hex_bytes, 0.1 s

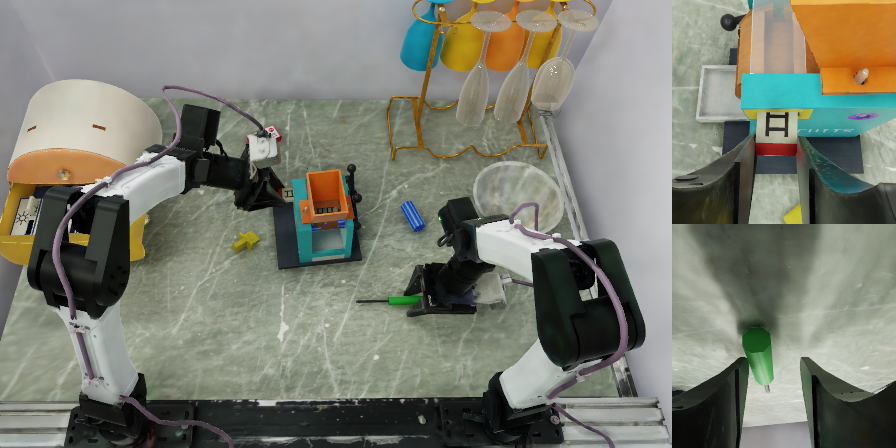R 178 941 401, -23 97 -7, 5 -6 -100, 36. L -77 838 572, 90 42 12, 13 1 -99, 28. Camera 960, 3 85 52, 100 -3 0

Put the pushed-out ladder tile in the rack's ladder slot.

7717E57358137D87B39597D78157AC8017DB7E9FFF
